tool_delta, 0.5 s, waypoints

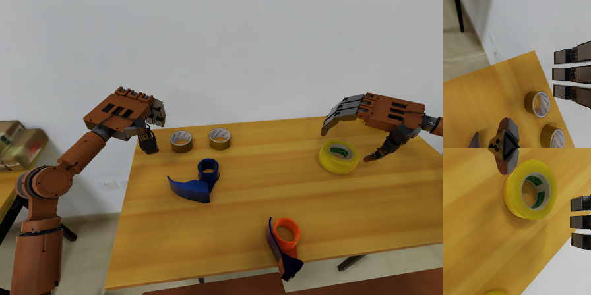R 481 523 518, 13 99 -9, 5 -10 -99, 114, tips -129 -32 146, -225 -161 110, -204 -194 106, -175 -220 94. L -237 478 501, -3 100 -7, -51 5 86, 97, tips -133 46 138, -189 156 122, -164 185 120, -136 209 108. Base. Head -8 45. Camera 616, 0 71 70, 100 0 0

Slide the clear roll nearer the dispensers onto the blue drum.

R495499543500500500500t500500500 L500500500500500500499t501500500i500500500m501499500r501499500 B500500500
